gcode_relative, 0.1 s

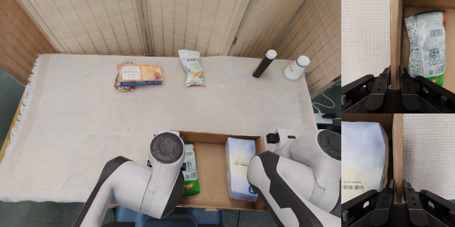R 324 -358 139, -3 -2 -100, -4 -100 2, 13. L 315 -3 132, -1 2 -100, -5 -100 -2, 12. Camera 232 -15 858, 38 0 -93, 2 -100 1

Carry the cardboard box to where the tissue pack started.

T1 G91 G1 X0.0 Y-0.1 Z-0.6 A0.0 B0.0 C0.0 S0.0
T2 G91 G1 X0.0 Y0.0 Z0.0 A0.0 B0.0 C0.0 S0.3
